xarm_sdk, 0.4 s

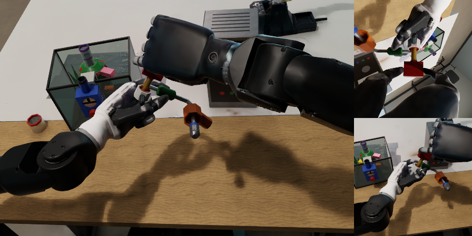R 422 -14 314, 41 53 -74, -10 83 54, 33, tips -19 73 181, -21 131 190, -26 87 129, -44 91 126, -64 96 121. L 439 -14 243, 23 -95 22, 97 20 -15, 17, tips 10 99 157, 9 149 162, 19 114 109, 37 109 105, 54 114 103. Camera 12 -189 710, 60 23 -76, 19 -97 -14
right.set_servo_cartesian([422.0, -13.6, 314.4, 143.7, 23.0, 170.5])
right.set_gripper_position(338)
right.move_thumb(-18.6, 73.2, 181.0)
right.move_index(-20.7, 131.0, 189.8)
right.move_middle(-26.3, 87.1, 128.5)
right.move_ring(-43.8, 90.8, 126.4)
right.move_little(-64.5, 96.0, 121.0)
left.set_servo_cartesian([438.9, -14.2, 242.8, -35.5, 74.6, -113.0])
left.set_gripper_position(187)
left.move_thumb(10.5, 99.3, 157.0)
left.move_index(9.4, 149.1, 161.6)
left.move_middle(19.4, 114.2, 109.3)
left.move_ring(36.5, 109.3, 105.4)
left.move_little(54.0, 113.6, 103.0)

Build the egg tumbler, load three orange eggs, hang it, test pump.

right.set_servo_cartesian([420.2, -11.2, 308.5, 144.1, 22.9, 170.8])
right.set_gripper_position(0)
right.move_thumb(-18.6, 73.1, 181.0)
right.move_index(-20.7, 131.1, 189.8)
left.set_servo_cartesian([439.0, -13.8, 242.9, -35.5, 74.6, -112.9])
left.set_gripper_position(0)
left.move_thumb(10.5, 99.1, 157.1)
left.move_index(9.4, 148.8, 161.5)
left.move_ring(36.5, 109.4, 105.2)
